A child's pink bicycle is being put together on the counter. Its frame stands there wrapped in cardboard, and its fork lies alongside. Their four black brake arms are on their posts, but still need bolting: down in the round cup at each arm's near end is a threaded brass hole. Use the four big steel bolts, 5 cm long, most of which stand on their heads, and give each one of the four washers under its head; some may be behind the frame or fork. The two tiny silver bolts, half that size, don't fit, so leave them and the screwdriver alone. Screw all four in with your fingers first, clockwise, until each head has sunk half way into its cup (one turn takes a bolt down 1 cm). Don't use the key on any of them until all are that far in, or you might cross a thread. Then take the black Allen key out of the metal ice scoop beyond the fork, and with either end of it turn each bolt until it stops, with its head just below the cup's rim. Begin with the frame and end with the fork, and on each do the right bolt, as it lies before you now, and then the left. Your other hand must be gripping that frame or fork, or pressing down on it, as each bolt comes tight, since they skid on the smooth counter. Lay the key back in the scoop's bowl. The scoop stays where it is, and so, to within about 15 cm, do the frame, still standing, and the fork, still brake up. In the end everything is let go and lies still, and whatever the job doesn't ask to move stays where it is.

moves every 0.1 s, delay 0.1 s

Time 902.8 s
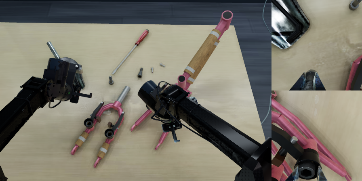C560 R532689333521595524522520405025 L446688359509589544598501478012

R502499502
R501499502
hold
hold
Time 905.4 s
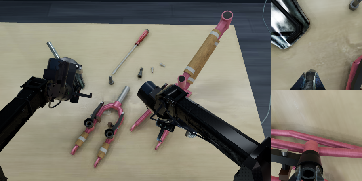C560 R533689334523594525453533418019 L446688359509589544598501478012

R499500501502506503490
R499500501501502501514
R498500500500501501506
hold
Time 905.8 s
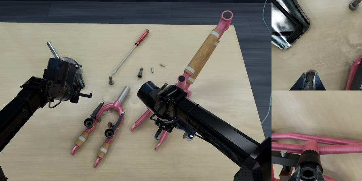C560 R533689334522594525448534421024 L446688359509589544598501478012

hold
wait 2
R498493498
R496485496
R490473492500491504510
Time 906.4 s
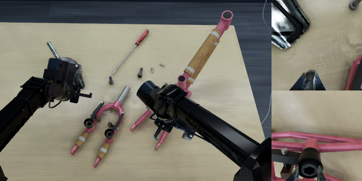C560 R532686335522594527447534423024 L446688359509589544598501478012

R486468486499482507510
R478469487502463513507
R473474489505450517500
R469478492512442516500
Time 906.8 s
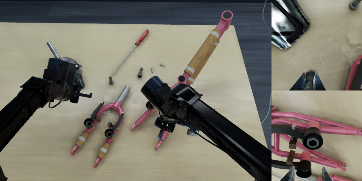C560 R527675331498594534473532409035 L446688359509589544598501478012

R469478494519440514500
R469476494527441510500
R469475494532442508500
R470473493538445505500 L506497497499497494490
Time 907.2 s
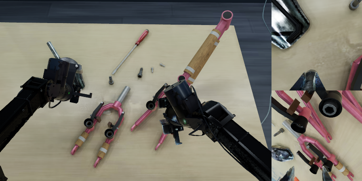C560 R519668329458580542529556422035 L446688359509589544598501478012

R471472492542447503500 L513494494497494488490
R474471492547452501500 L526486486493489476490
R475470490549455501500 L536479479489484467490
R478470488553459500500 L545469470481479459490
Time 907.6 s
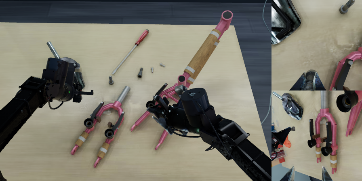C560 R512661326430556545556581485035 L454684355525588541597476492012

R479468487556461500500 L549463464474477454490
R482469485558465498500 L548457458467478454490
R483468483560468498500 L545454455463479455490
R486469482562473498500 L539451452459482459490
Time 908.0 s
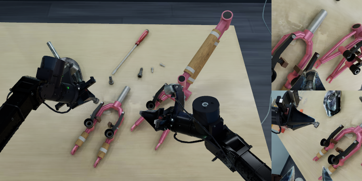C560 R507653323413529540549564559035 L470669343561575527567433534012

R488470480563475499500 L535448451456486462490
R483474484555481500500 L527452454457490469490
R476477487546485500500 L521455458461493473490
R474486493527490500500 L514467468470496481490
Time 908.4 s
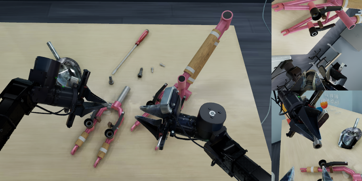C560 R501646319405506531531512594035 L481652328585553509530439574012

R475492496513494501500 L510476476477499486490
R484493497506497501500 L505488486486501493490
R493492497504498501500 L502493491493501496490
R497492496503497502500 L502496494497501497490
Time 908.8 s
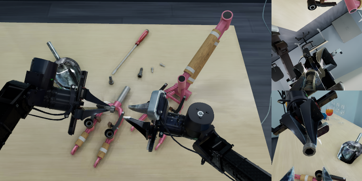C560 R496646319404504529529503596035 L483647324589545502523450584012

R497495495502497501500 L502497495498501497490
R497495495502497501500 L502497496498502498490
R498496495502497501500 L502497496498502498490
R498496495502497501500 L501498497
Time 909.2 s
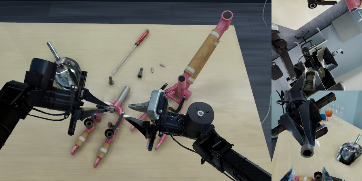C560 R496645319404504528528502596035 L483646323590544501522452585012

R498496496502498501500 L501500498
R499498498
hold
hold
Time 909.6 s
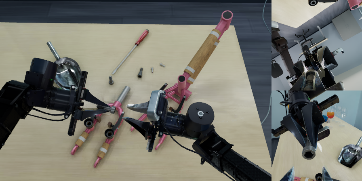C560 R495644318404502526526501596035 L483646322590543501522452585012

hold
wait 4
R494501501503499500500
R488501502506499501500
R484500503508499502500
